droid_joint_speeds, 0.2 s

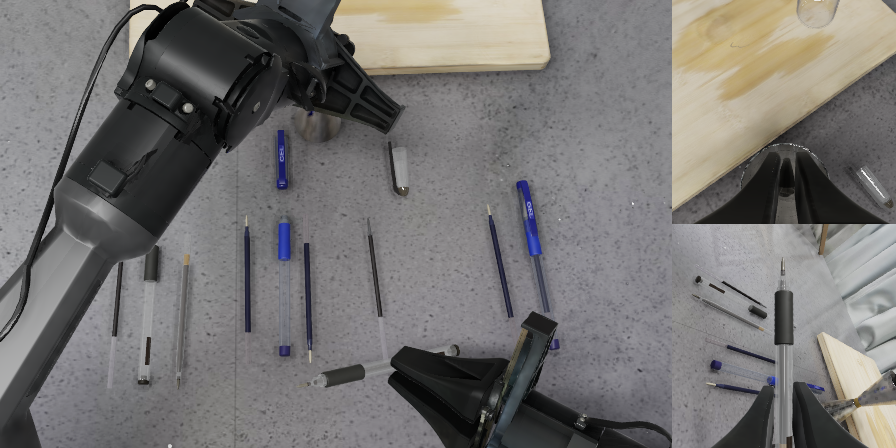R joints 12 66 -22 -72 -46 1, 239 -82 110, 51 81 -28, 67 -17 72, 10. L joints -33 125 -126 -2 58 0, 481 -28 122, 50 -34 -80, -56 -83 0, 7. Camera 154 5 718, 30 -6 -95, -2 -100 6

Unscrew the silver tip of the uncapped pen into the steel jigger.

[0.00, 0.00, 0.00, 0.00, 0.00, 0.00, 1.00, 0.00, 0.00, -0.01, 0.01, 0.01, 0.00, 1.00]
